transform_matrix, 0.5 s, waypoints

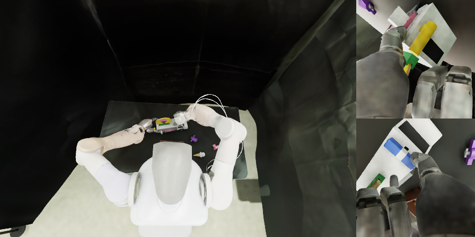R 490 -49 143, 41 8 -91, 19 -98 0, 41, tips -49 -72 201, -47 -124 200, -22 -78 98, -3 -80 91, 16 -86 80. L 467 131 81, 9 -58 -81, 98 18 -2, 73, tips -54 57 198, -54 146 198, -25 78 97, -3 80 94, 15 86 83. Camera -11 -22 1219, 44 -1 -90, 1 -100 2
right matrix: 0.895 0.186 0.406 0.490 0.169 -0.983 0.077 -0.049 0.413 -0.001 -0.911 0.143; gripper: 0.041; thumb: -0.049 -0.072 0.201; index: -0.047 -0.124 0.200; middle: -0.022 -0.078 0.098; ring: -0.003 -0.080 0.091; little: 0.016 -0.086 0.080
left matrix: -0.153 0.984 0.091 0.467 0.793 0.178 -0.582 0.131 -0.589 -0.017 -0.808 0.081; gripper: 0.073; thumb: -0.054 0.057 0.198; index: -0.054 0.146 0.198; middle: -0.025 0.078 0.097; ring: -0.003 0.080 0.094; little: 0.015 0.086 0.083

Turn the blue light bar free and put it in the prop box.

right matrix: 0.895 0.188 0.403 0.503 0.171 -0.982 0.078 -0.047 0.411 -0.001 -0.912 0.110
left matrix: -0.152 0.984 0.092 0.467 0.794 0.177 -0.582 0.131 -0.589 -0.016 -0.808 0.081; gripper: 0.054; thumb: -0.055 0.056 0.198; ring: -0.003 0.080 0.093
